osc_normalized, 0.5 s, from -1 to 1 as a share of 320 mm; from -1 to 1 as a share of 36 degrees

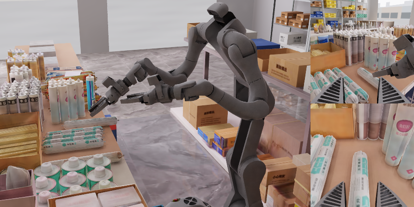R 681 -158 85, 79 -3 -62, -4 -100 0, 55. L 539 74 223, 74 -63 -26, -65 -76 0, 60. Base. Camera 913 1752 825, -28 -90 -34, -95 30 0

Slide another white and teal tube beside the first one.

[0.013, 0.018, -0.074, -0.001, 0.019, 0.019, -0.11, 0.000, -0.002, 0.002, -0.004, -0.007, -0.005, -0.36, 0.000, 0.000, 0.000]
